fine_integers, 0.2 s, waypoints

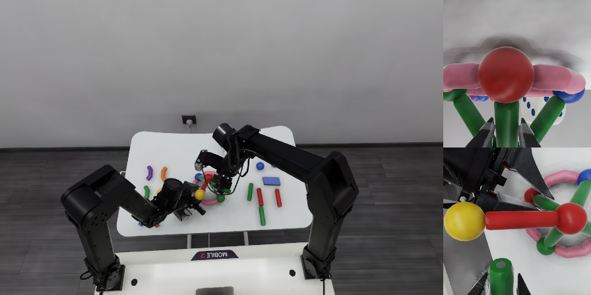R 244 -22 167, -16 40 -90, 91 -30 -30, 17. L 279 38 56, 53 -58 -61, 74 67 1, 17. Camera -101 -23 925, 54 -2 -84, -5 -100 -1
24442,-2236,16677,-22292,-15246,-1304,1694,27883,3798,5641,9286,20685,-4432,1674

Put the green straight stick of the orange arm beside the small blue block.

23233,-6295,13876,-26836,-10539,-660,0,27889,3801,5643,9281,20686,-4423,0
